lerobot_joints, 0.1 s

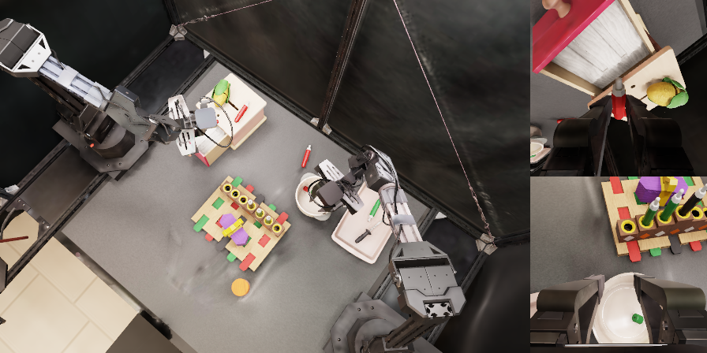R joints -49 17 10 34 82 -137, 190 -143 124, -58 23 -78, 24 97 10, 28. L joints 12 -21 46 43 59 -54, 173 235 157, 59 -9 -80, 59 73 35, 13. Camera -63 -174 1107, 22 18 -96, 61 -79 -1
{"right_j1.pos": -48.5, "right_j2.pos": 17.5, "right_j3.pos": 9.7, "right_j4.pos": 33.8, "right_j5.pos": 82.3, "right_j6.pos": -137.3, "right_grip.pos": 45, "left_j1.pos": 11.6, "left_j2.pos": -20.9, "left_j3.pos": 45.9, "left_j4.pos": 43.0, "left_j5.pos": 59.0, "left_j6.pos": -54.4, "left_grip.pos": 21}

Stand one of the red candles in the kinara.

{"right_j1.pos": -51.7, "right_j2.pos": 9.6, "right_j3.pos": 17.0, "right_j4.pos": 18.3, "right_j5.pos": 70.2, "right_j6.pos": -141.1, "right_grip.pos": 48, "left_j1.pos": 7.7, "left_j2.pos": -17.7, "left_j3.pos": 43.0, "left_j4.pos": 49.6, "left_j5.pos": 58.0, "left_j6.pos": -38.6, "left_grip.pos": 0}
